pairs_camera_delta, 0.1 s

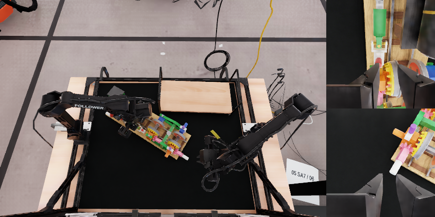R 156 223 859, -64 27 72, 2 -93 36, 14. L -125 74 968, 14 34 93, 53 -82 22, 18. Camera 1043, -1 -41 -91

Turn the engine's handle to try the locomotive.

R: position x=+0 y=+0 z=+0 grip=-1 | L: position x=-8 y=-9 z=-3 rotation rx=-1.6 ry=+1.0 rz=-0.4 grip=+6
